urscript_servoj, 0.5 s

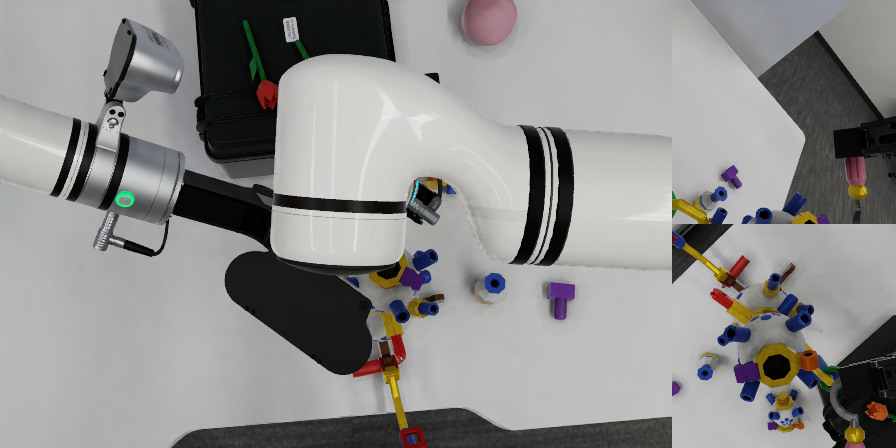R joints 98 94 -133 -74 74 98 -60, 377 -23 334, 33 -13 -94, 61 79 10, 12. L joints -50 -94 97 48 -108 -91 35, 334 24 314, -18 -87 -46, -59 -28 76, 14. Camera 160 27 977, 27 -1 -96, -5 -100 0
servoj([1.7189, 1.6410, -2.3263, -1.2886, 1.2932, 1.7076, -1.0425]) # right
rq_move(206) # right
servoj([-0.8694, -1.6448, 1.6982, 0.8314, -1.8795, -1.5889, 0.6101]) # left
rq_move(198) # left

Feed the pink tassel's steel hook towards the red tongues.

rq_move(255) # right
servoj([-0.8420, -1.5839, 1.6714, 0.8306, -1.9036, -1.6405, 0.6543]) # left
rq_move(196) # left
